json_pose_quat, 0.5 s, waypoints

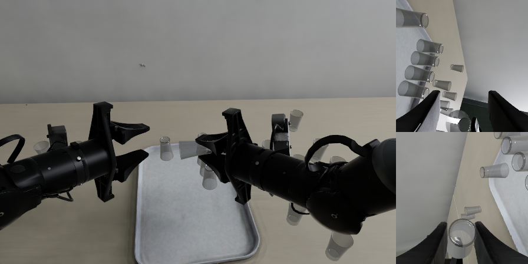R 354 -31 148, 67 69 -26, -22 -16 -96, 25. L 361 86 158, 74 -62 -28, 25 -13 96, 44. Camera 6 -21 462, 78 1 -63, 0 -100 -2
{"right": {"position": [0.354, -0.031, 0.148], "rotation": [0.567, -0.729, 0.317, -0.215], "gripper": 0.025}, "left": {"position": [0.361, 0.086, 0.158], "rotation": [0.551, 0.714, 0.361, 0.238], "gripper": 0.044}}

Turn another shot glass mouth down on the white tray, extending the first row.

{"right": {"position": [0.344, -0.050, 0.110], "rotation": [0.414, -0.848, 0.094, -0.317], "gripper": 0.022}, "left": {"position": [0.383, 0.216, 0.138], "rotation": [0.347, 0.835, 0.242, 0.352], "gripper": 0.045}}
